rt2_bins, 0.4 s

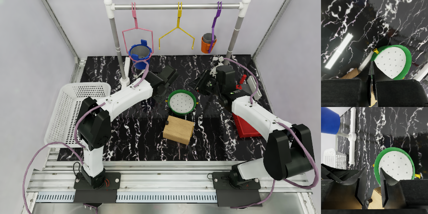R 393 -124 187, 76 47 -45, 5 -73 -68, 26. L 367 22 129, 55 9 -83, 64 -68 35, 0. Camera -119 10 850, 51 2 -86, 0 -100 -2

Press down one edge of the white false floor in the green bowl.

0 119 123 115 140 152 139 179 145 100 112 117 142 134 255
